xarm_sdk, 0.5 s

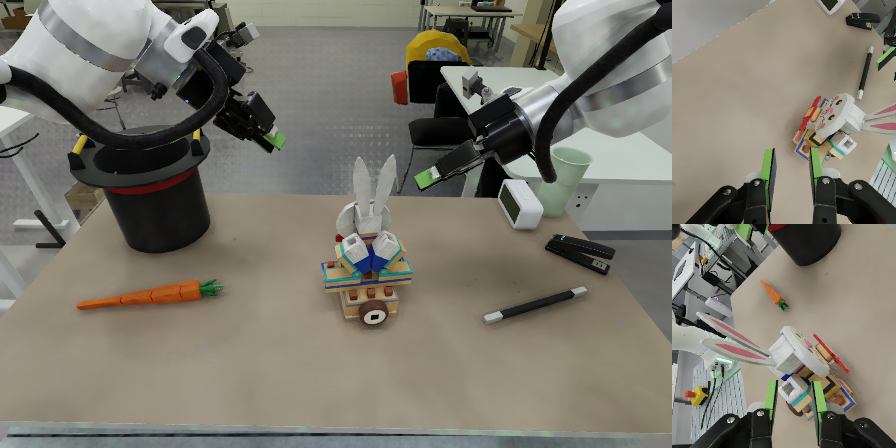R 464 -148 235, -4 83 -55, 74 -34 -58, 30. L 523 108 274, 11 -68 -73, -62 -61 48, 30. Camera -64 7 562, 78 -1 -62, -1 -100 1
right.set_servo_cartesian([464.4, -147.7, 235.2, -133.7, -37.1, 32.9])
right.set_gripper_position(305)
left.set_servo_cartesian([522.7, 107.8, 273.7, 146.6, -29.2, -27.6])
left.set_gripper_position(306)

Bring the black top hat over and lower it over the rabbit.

right.set_servo_cartesian([486.7, -138.8, 264.3, -136.0, -26.2, 25.6])
left.set_servo_cartesian([563.0, 141.9, 298.0, 151.2, -18.3, -21.3])
left.set_gripper_position(309)
